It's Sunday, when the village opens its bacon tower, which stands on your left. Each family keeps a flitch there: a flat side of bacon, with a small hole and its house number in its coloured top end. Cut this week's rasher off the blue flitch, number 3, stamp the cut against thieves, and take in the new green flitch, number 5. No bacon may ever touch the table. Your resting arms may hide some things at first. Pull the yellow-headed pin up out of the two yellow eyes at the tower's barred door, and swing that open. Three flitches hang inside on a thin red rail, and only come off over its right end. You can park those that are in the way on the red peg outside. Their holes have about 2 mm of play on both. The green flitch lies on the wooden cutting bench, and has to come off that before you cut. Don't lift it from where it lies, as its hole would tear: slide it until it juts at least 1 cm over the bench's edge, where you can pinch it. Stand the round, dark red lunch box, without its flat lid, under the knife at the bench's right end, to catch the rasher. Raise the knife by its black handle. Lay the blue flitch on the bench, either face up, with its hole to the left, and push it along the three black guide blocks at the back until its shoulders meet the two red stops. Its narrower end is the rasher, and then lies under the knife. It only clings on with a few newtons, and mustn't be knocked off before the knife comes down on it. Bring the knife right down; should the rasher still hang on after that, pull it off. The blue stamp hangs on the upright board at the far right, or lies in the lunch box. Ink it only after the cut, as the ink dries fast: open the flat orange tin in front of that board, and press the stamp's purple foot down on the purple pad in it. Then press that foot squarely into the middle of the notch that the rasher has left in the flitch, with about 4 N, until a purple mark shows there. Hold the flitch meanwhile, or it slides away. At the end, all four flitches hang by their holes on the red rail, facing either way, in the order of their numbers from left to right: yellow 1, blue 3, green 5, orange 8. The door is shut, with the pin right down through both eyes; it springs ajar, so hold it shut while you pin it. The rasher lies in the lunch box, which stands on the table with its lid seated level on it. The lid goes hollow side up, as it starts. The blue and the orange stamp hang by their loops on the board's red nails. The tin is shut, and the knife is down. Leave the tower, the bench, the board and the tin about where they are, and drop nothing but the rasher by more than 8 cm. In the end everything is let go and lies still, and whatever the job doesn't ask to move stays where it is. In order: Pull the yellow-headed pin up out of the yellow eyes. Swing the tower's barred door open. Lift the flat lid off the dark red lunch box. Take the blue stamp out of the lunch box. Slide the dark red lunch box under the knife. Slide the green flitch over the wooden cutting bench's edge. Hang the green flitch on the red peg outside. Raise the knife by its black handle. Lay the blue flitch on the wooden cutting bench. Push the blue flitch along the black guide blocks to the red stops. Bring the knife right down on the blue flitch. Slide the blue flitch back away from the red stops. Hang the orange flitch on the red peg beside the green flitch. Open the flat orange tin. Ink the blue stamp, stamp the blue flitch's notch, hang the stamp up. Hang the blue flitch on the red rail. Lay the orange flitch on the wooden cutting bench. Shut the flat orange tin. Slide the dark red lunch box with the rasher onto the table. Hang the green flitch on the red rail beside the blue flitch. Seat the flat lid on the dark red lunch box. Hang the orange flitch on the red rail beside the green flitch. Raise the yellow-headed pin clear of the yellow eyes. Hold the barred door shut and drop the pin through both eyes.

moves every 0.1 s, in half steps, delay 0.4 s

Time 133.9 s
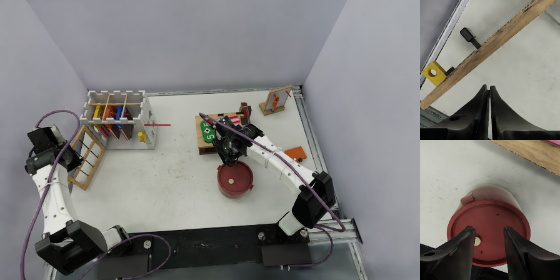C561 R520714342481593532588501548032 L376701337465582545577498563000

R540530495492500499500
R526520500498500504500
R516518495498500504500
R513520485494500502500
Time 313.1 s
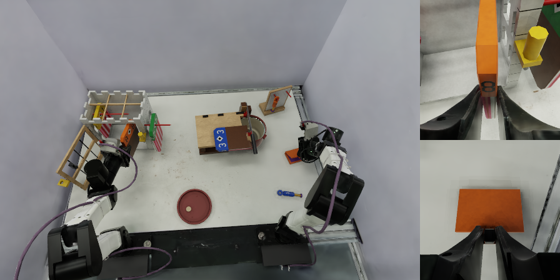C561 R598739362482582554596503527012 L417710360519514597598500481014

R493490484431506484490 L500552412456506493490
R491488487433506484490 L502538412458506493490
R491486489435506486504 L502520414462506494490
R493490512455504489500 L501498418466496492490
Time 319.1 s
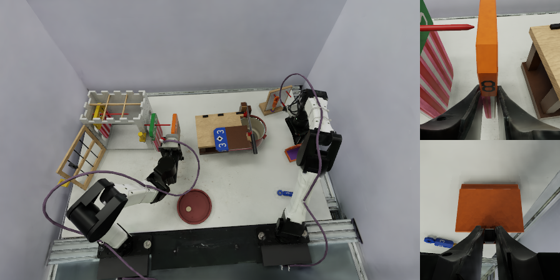C561 R596734371499600498596502527012 L465712369501506600600498499014

R497496516514498505522 L502504502
R496490532525496510500 L500504502
R496472534541496513500
R498448534553496515500
R498426530561494518500
R506416532567496518500
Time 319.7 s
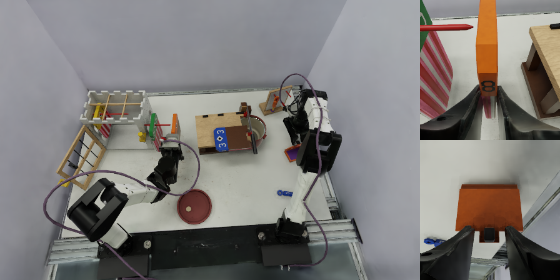C561 R596735372498600500596502528035 L466712370501506600600498499014

R510424531567494518500
R506436526565492518500
R508460499544482507500
R510476471524474496500
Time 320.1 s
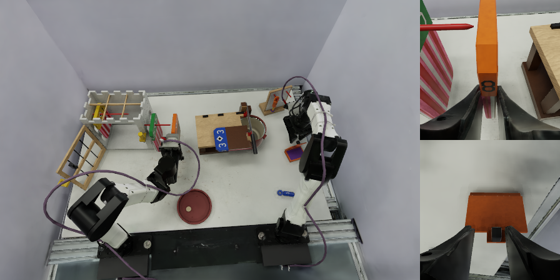C561 R593729374491597522596503528035 L465712370501506600600498499014

R510486465511474491500
R507498454501468484500
R503504446493462480500
R500510432486456475500
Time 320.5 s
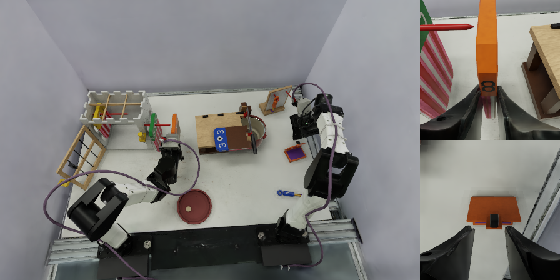C561 R594723372485590540595502531035 L465712370501506600600498499014

R499510424482454471500
R495512422480452469500
R493512419478450469500
R495512420478450469506
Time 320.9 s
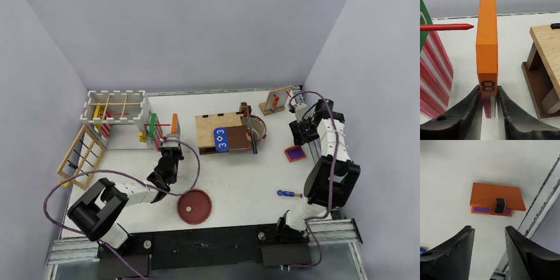C561 R594724364486592536590497544035 L465712370501506600600498499014

R497514420476452468506
R497514420476452468505
R497514420476452468500
R499514420474452468500
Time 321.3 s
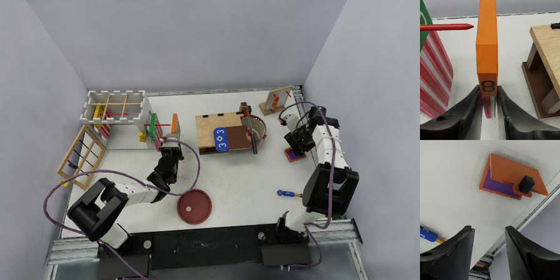C561 R593726353492597524578491562037 L465712370501506600600498499014

R499514418474454468500
R499514418474454468500
R499516416472454468500
R499514416472456468500
